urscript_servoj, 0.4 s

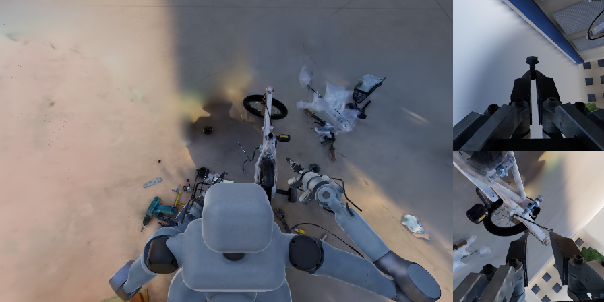R joints -134 19 89 135 -49 8 -24, 445 -280 517, 82 30 -49, 14 73 67, 23. L joints 78 -56 1 -104 88 10 -41, 400 33 457, 70 -59 39, 51 3 -86, 5. Camera -134 27 1565, 51 0 -86, 0 -100 1
servoj([-2.3443, 0.3248, 1.5463, 2.3585, -0.8572, 0.1323, -0.4150]) # right
rq_move(198) # right
servoj([1.3673, -0.9688, 0.0239, -1.8141, 1.5320, 0.1749, -0.7102]) # left
rq_move(243) # left

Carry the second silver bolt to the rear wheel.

servoj([-2.3540, 0.2179, 1.5216, 2.3525, -1.0625, 0.1983, -0.2997]) # right
rq_move(199) # right
servoj([1.3529, -0.9784, 0.0312, -1.7943, 1.5364, 0.1723, -0.7211]) # left
rq_move(255) # left
